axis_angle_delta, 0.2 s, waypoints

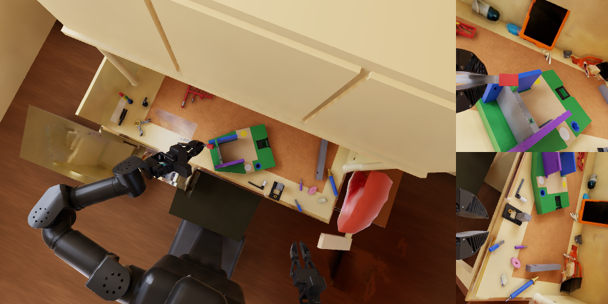R 275 -314 203, 71 28 -65, 36 -93 0, 18. L 501 211 142, 67 -44 -60, -74 -30 -61, 12. Camera 413 46 1126, 11 4 -99, 38 -93 0

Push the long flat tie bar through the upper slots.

right position: 0.0 0.0 0.0; rotation: 0.70 0.35 0.62 0.1; gripper: 1.9
left position: -0.4 -0.9 -0.1; rotation: 0.13 -0.35 -0.93 2.6; gripper: 0.0
